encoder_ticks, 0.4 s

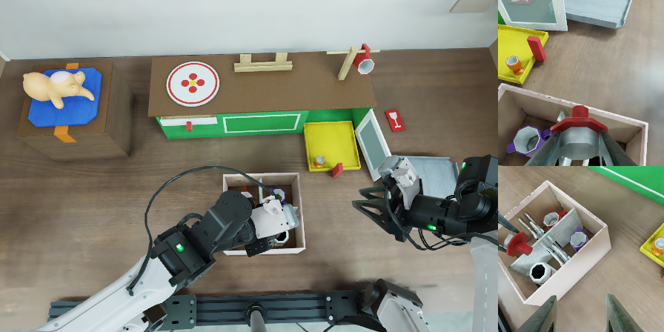R joints -25 60 55 -77 -50 -62, 203 -200 228, 39 66 -64, 71 -66 -25, 28. L joints -51 66 34 -4 18 15, 181 -45 168, 26 -79 -56, -96 -29 -3, 23. Camera 68 28 791, 35 -1 -94, -3 -100 0
1763,2736,2671,1169,1479,1339,28,1471,2794,2432,2005,2258,2219,23

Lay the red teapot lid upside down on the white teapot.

1652,2722,2738,1165,1621,1431,28,1399,2834,2594,1785,2102,2012,19
